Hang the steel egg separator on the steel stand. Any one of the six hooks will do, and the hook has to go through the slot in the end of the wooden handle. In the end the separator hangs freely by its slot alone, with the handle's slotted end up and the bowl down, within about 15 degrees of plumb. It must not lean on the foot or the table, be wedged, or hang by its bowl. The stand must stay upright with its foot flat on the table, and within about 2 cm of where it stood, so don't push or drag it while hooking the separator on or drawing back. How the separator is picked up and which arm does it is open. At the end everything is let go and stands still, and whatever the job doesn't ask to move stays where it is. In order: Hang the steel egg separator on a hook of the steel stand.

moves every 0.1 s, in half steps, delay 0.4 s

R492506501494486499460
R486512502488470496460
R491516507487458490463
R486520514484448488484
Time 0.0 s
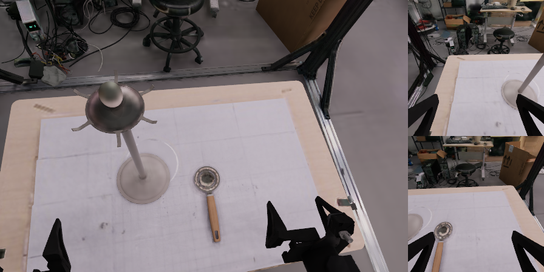C564 R559619274489538592599500512099e587629161 L441616260484536592599503517099e449629144

R485524518482446483500
R485526518482446481500
R486532516482446481500
R488534516485444480500
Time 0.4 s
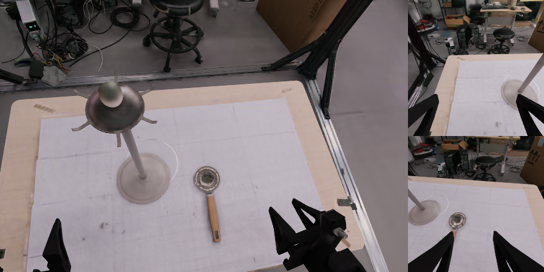C564 R552622272461547579590502543047e598625166 L441616260484536592599503517099e449629144

R490538517485446478500
R493538519485448476500
R489536519487446474500
R491536521489448474500
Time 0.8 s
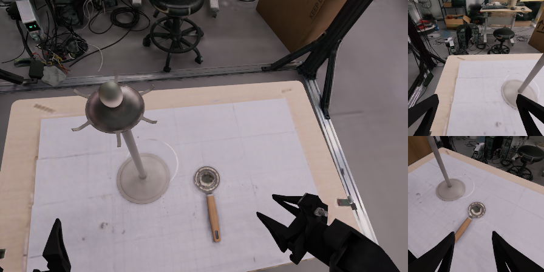C564 R545626272437559550563500578047e612616183 L441616260484536592599503517099e449629144

R491536519493448475500
R494540517494448473500
R489538519496450473500
R481534520499448476500
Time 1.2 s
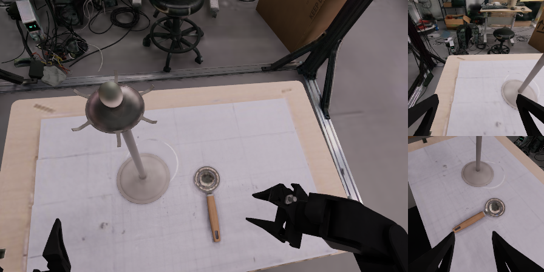C564 R540632272432572517523499597047e615605203 L441616260484536592599503517099e449629144

R476532515501446478500
R478530515503448478500e441428589
R474524513502450484500e455400591
R496518516514442474500
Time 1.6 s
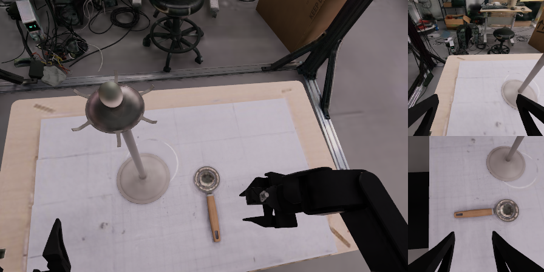C564 R537639273445583491480498598047e608594222 L441616260484536592599503517099e449629144

R484516512517442480500
R490530503520436474500
R488530496517436478500e423422546
R486530500519436482500e427442532
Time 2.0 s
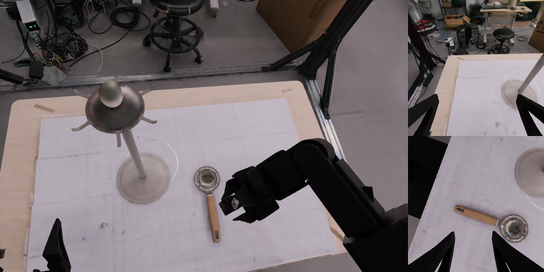C564 R533645275462589475445500584047e595580238 L441616260484536592599503517099e449629144

R493528505523436483500
R490530501522440489500
R490530499521440491500
R490528497521438493500
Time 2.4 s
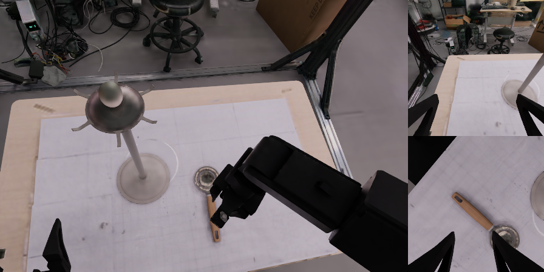C564 R530653276485596477414499551047e583566248 L441616260484536592599503517099e449629144

R492520499521446497500
R494514497516452498500
R498506502512464500500
R501500504510478499500
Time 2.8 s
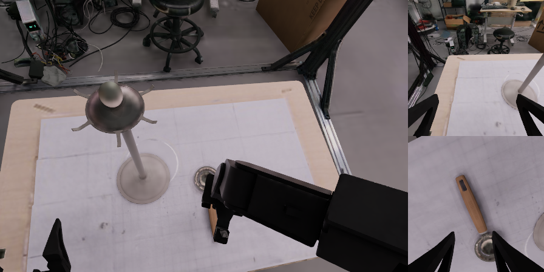C564 R529661277499599490401500510047e575562250 L441616260484536592599503517099e449629144

R501494508506488501500
R501492504
R503492508
R501492508
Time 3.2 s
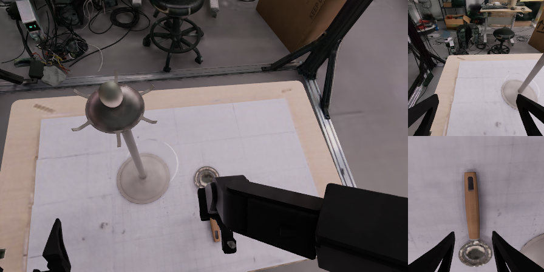C564 R528664276501600498401500485047e573562251 L441616260484536592599503517099e449629144

R503492508
R503492508
R501492506
R502496502
hold
R504500501
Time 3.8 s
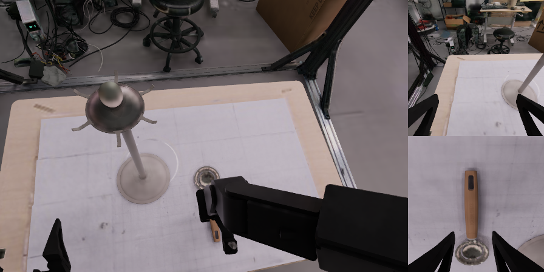C564 R527664276500600499402500482047e573561251 L441616260484536592599503517099e449629144

R504500503
hold
hold
hold
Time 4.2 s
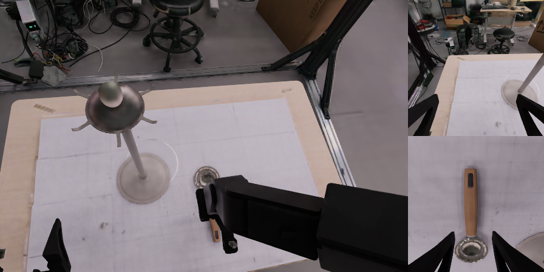C564 R527663276500600499402500482047e573561251 L441616260484536592599503517099e449629144

R503520505
R507536507502502500500
R510534503
R509542495
R499542492
R499540494e491540489
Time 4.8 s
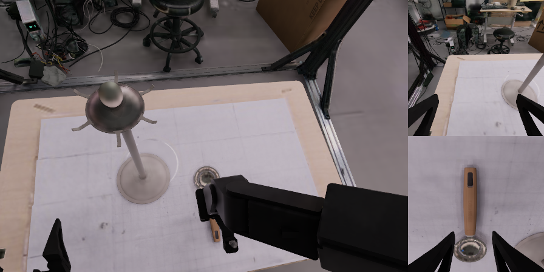C564 R527664277499600500402499481047e573562251 L441616260484536592599503517099e449629144

R499536492e493538489
R493530489496506501500
R495524495
R490522497
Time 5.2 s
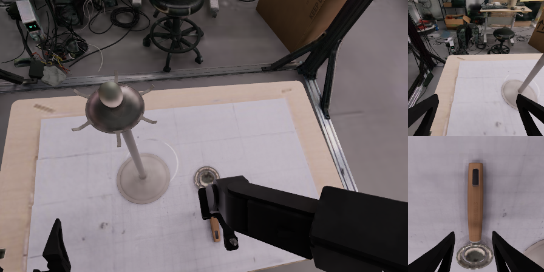C564 R529669278501600502402501480047e572565250 L441616260484536592599503517099e449629144

R491524493
R495524491
R495522491
R495516493498502500460
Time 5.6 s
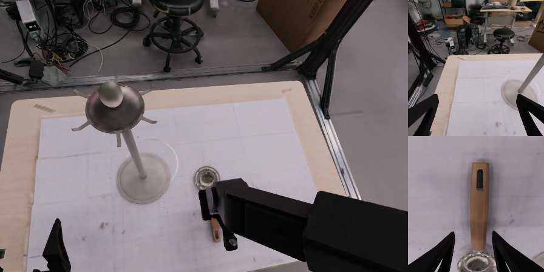C564 R529673278500600501402501482047e572569249 L441616260484536592599503517099e449629144

R493514491498502500460
R491512491498502500467
R493512491498502502480
R493512491498502502480
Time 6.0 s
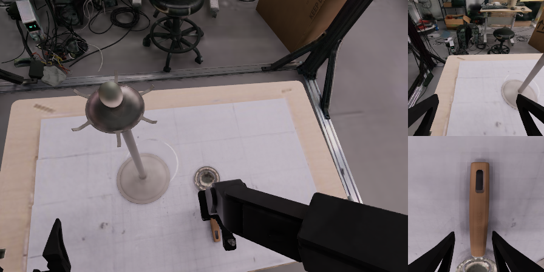C564 R530674278500600501402501483033e571570248 L441616260484536592599503517099e449629144

R493512491498502500480
R495512491
R495512489
R497512490
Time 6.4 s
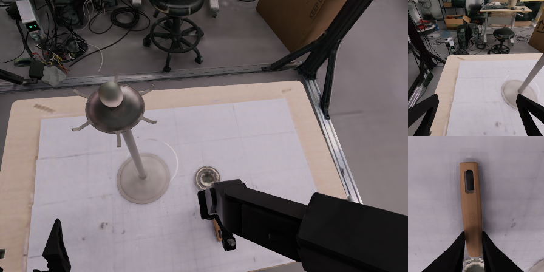C564 R529674278500600501401500483021e571570248 L441616260484536592599503517099e449629144

R498512488
R498512488
R498512488
R498512488
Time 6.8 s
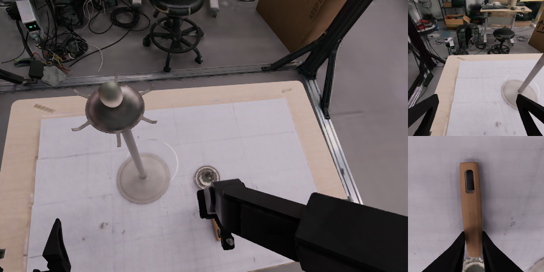C564 R529674278501600501401501484021e571570248 L441616260484536592599503517099e449629144

R500512488
R501486496
R500460502502500500490
R499444506495510509490
R493434509487518520490
R497420522484532530490
R498414516477540535490
R500408514475540537490
R496406516475540539490
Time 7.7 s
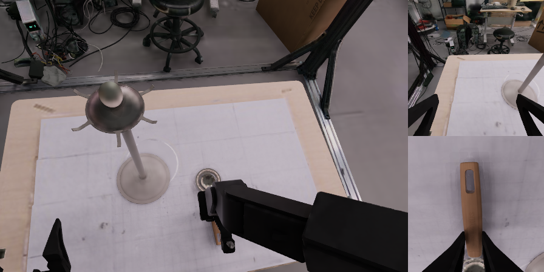C564 R528669276496600495401495491021e576568249 L441616260484536592599503517099e449629144

R494406515476540539490
R494408515477540537490
R495414507475540537490
R494418503473538539490
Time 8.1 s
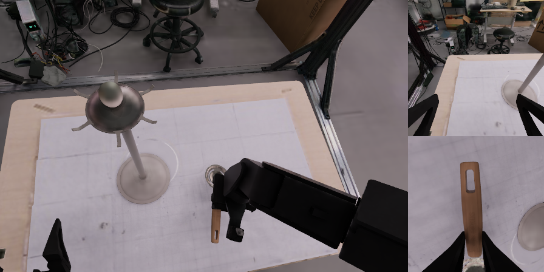C564 R528655276467592479407472525021e589564247 L441616260484536592599503517099e449629144

R494424499473538539490
R495426503473540537490
R491422505473538537490
R487420506475538537490
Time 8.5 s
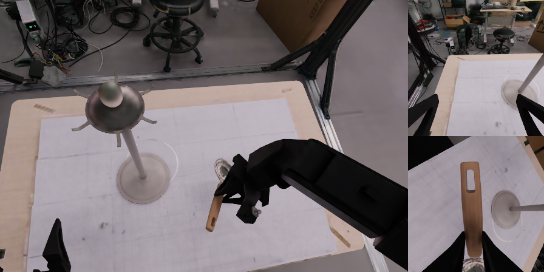C564 R526638278437574477430458558021e602564243 L441616260484536592599503517099e449629144

R481422509475538537490
R479424507475538537490
R470430510475538537490e518560458
R465432507475536537490e510564459
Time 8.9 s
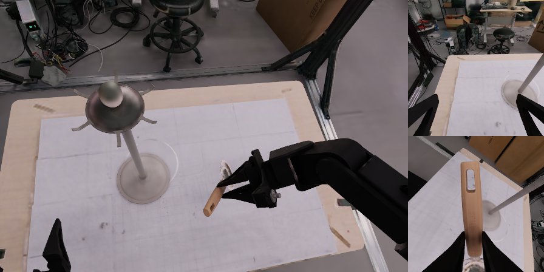C564 R523624280414550487464460584021e611570236 L441616260484536592599503517099e449629144

R454438512475536539490
R438440508476534539490
R429446504477528535490
R430454498482522532490
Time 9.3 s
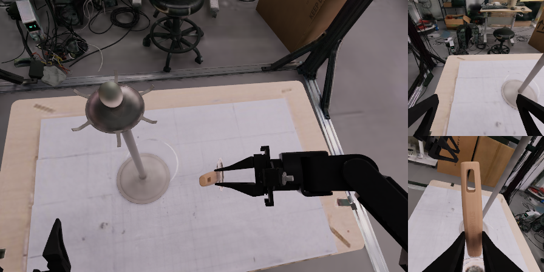C564 R519611284404526508502476597021e615580229 L441616260484536592599503517099e449629144

R441460502489516525490
R450464499494510517490
R466470501499504510490
R474472498501498506490
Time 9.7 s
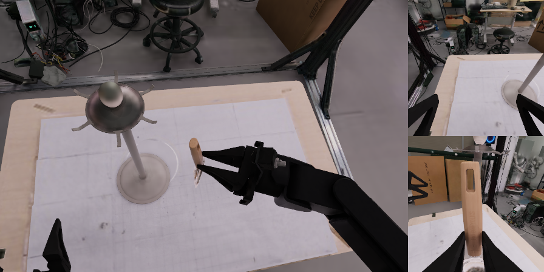C564 R508604289405507531531498595021e611591224 L441616260484536592599503517099e449629144

R488478498
R494480501
R496482499
R496482501
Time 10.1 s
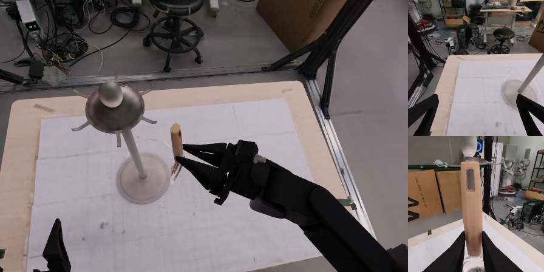C564 R501602289407503536536504593021e606596223 L441616260484536592599503517099e449629144

R496482499
R496482499
R496484499
R496484499
R496484499
R496486501
R498492502
hold
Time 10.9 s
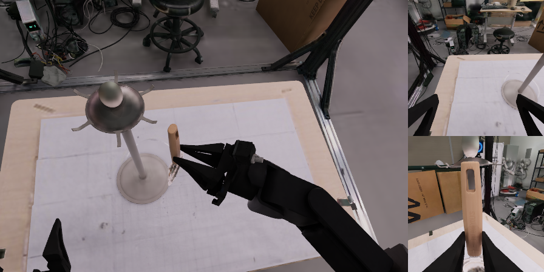C564 R501602289407502536536504593021e605596224 L441616260484536592599503517099e449629144

hold
hold
R496500501
R491496505
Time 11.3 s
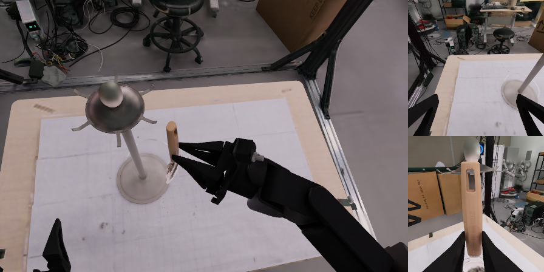C564 R500600289406501535535503593021e605596224 L441616260484536592599503517099e449629144

R487494504
R489494507
R491500509
R495504507
R497506506
R501510504
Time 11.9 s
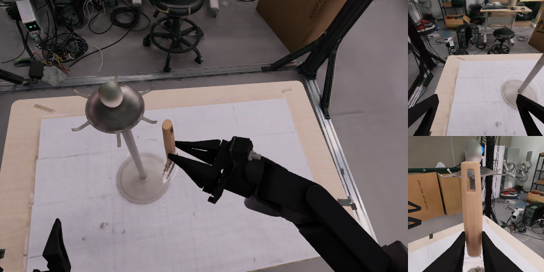C564 R498598289406500535535503594021e604596225 L441616260484536592599503517099e449629144

R502510502
R502510502
R502508502
R502508502
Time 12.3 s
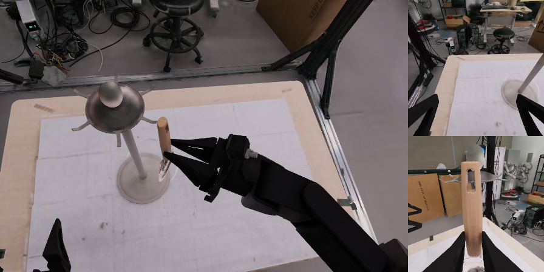C564 R497597290406500535535503594021e603596225 L441616260484536592599503517099e449629144

R503506505
R504506503
R504506503
R502504502
R502504502
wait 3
R498500502
R494502503
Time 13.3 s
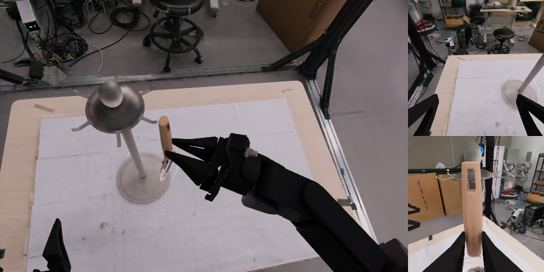C564 R498598290406500535535503594021e603595226 L441616260484536592599503517099e449629144

R487502506
R481500505
R475498505
R477500505
R479504505
R483506506501500504490
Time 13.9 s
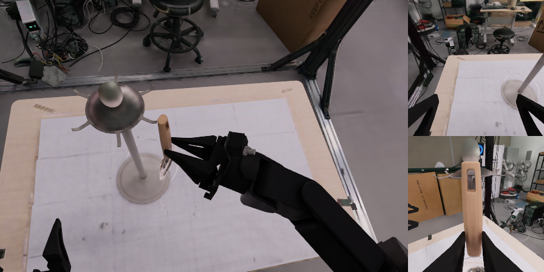C564 R496599291406501535535504594021e601595226 L441616260484536592599503517099e449629144

R488504502
R490510503
R490510501501500504490
R490510501
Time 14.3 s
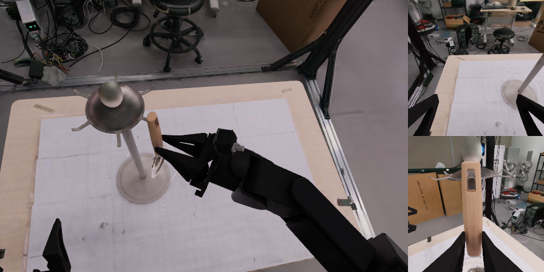C564 R493599292406499535535503594021e598596228 L441616260484536592599503517099e449629144

R490512499499498504490
R492514497
R494514499
R494508497500500502490
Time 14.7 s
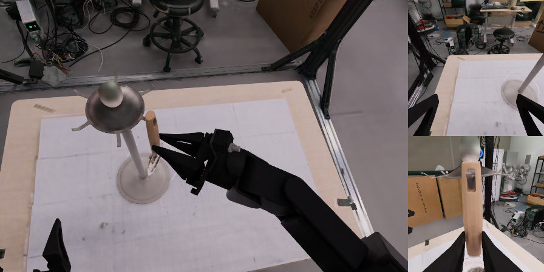C564 R492600293407497536536504593021e596596228 L441616260484536592599503517099e449629144

R494504497
R495506495
R495504495
R495504495
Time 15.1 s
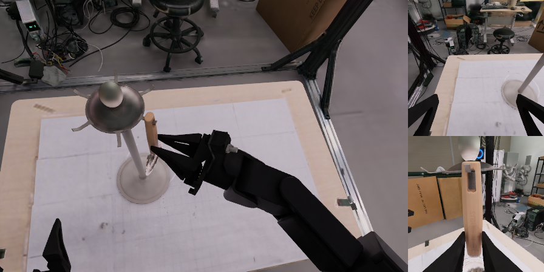C564 R491601293407495535535504594021e595596228 L441616260484536592599503517099e449629144

R497504495
R498504498
hold
hold
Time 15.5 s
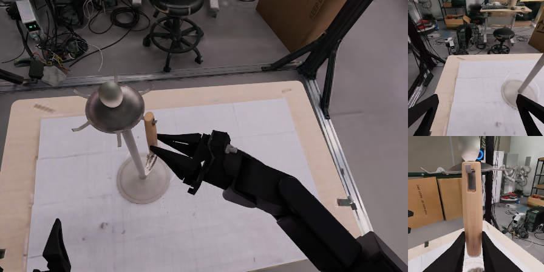C564 R491601293406495535535504594021e595597228 L441616260484536592599503517099e449629144

R500502498500500500528
R500502498500500500528
R500502498500500500524
R500502498500500500506
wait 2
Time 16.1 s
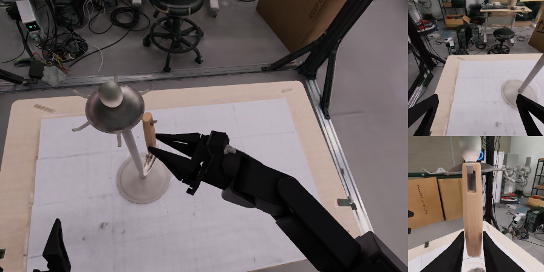C564 R490601293406495535535503594042e595597228 L441616260484536592599503517099e449629144

hold
R519500493
R538500485
R564502478
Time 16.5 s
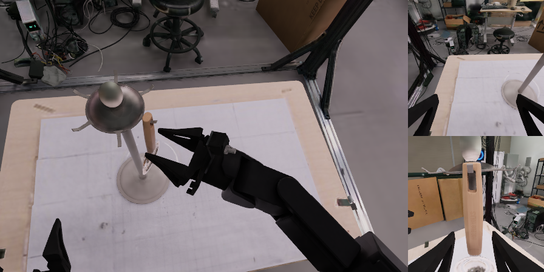C564 R490601293406495535535504594047e595597228 L441616260484536592599503517099e449629144

R582494477
R574486478
R558484476
R537484481
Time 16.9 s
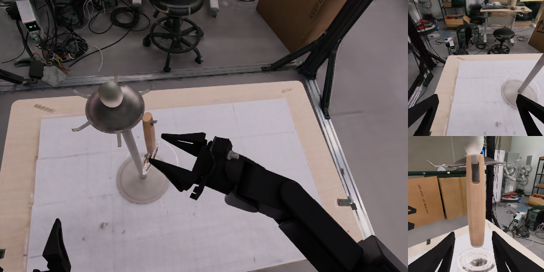C564 R496604290406496535535504594047e599597225 L441616260484536592599503517099e449629144

R524486487
R515488496
R508488497
R506490499
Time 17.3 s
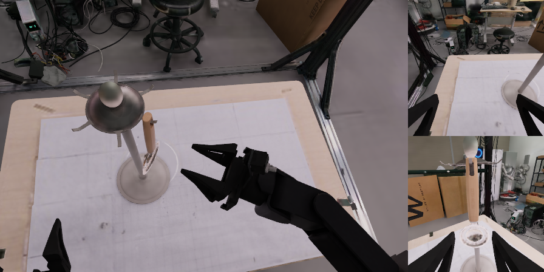C564 R507604287406496535535504594047e609597220 L441616260484536592599503517099e449629144

R506490499
R506490499
R506492499
R504496501
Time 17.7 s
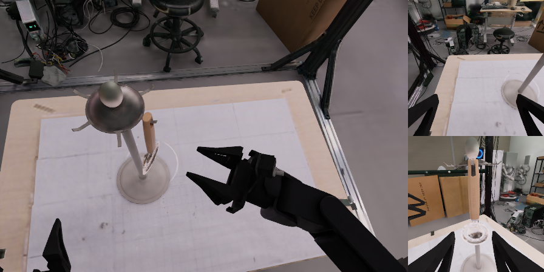C564 R508604286406496535535504594047e611596219 L441616260484536592599503517099e449629144

hold
hold
hold
hold
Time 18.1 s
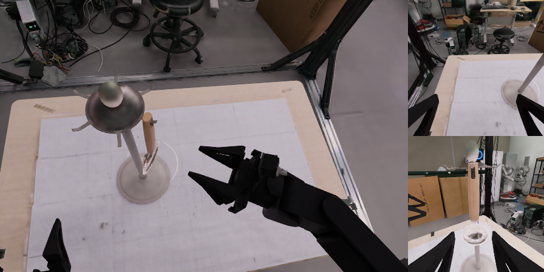C564 R509602286406496535535503594047e611596219 L441616260484536592599503517099e449629144

hold
hold
hold
hold
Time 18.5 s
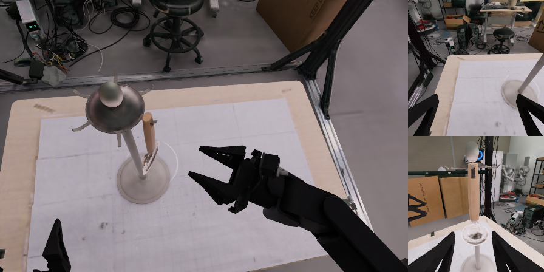C564 R509602286406495535535503594047e611596219 L441616260484536592599503517099e449629144

hold
hold
hold
hold
